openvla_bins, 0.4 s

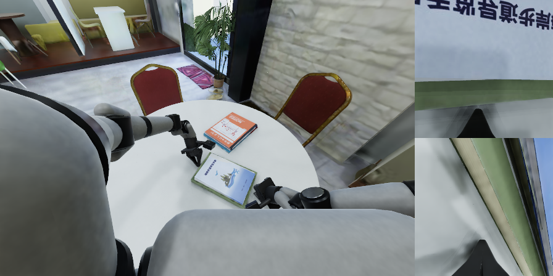R 197 222 588, -29 29 91, -49 -87 12, 0. L -45 123 682, 24 94 22, -45 31 -84, 0. Base. Camera 590, 0 -69 -72

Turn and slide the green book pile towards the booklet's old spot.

127 127 127 128 127 128 0 129 127 128 130 129 127 0 128 128 128
